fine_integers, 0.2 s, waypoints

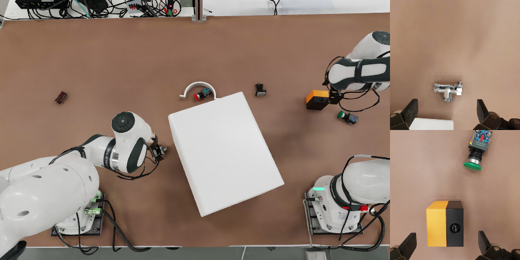R 417 -546 112, 0 0 -100, -100 10 0, 89. L 189 200 77, 7 -10 -99, 89 45 2, 85. Camera -90 22 1040, 35 1 -94, -1 -100 -2
41695,-54593,11182,21074,-23260,-3,8892,18921,19970,7711,15914,25754,-748,8525

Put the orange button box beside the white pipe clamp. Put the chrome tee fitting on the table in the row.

42336,-54398,7337,20988,-23366,25,8920,19166,18932,4136,16043,25779,-968,8540
